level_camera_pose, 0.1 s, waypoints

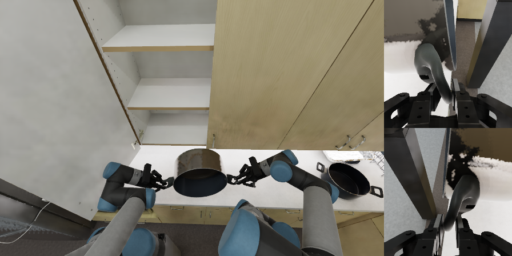R 234 819 365, -69 73 -4, -7 -1 100, 15. L -175 817 342, 71 71 5, 6 1 -100, 14. Camera 1161, -2 73 68, 100 2 0
R558705341431573496493499600015 L456704336571571505506501400014

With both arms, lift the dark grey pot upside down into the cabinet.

R550699345435575508491482598000 L448699337565574519508518402000
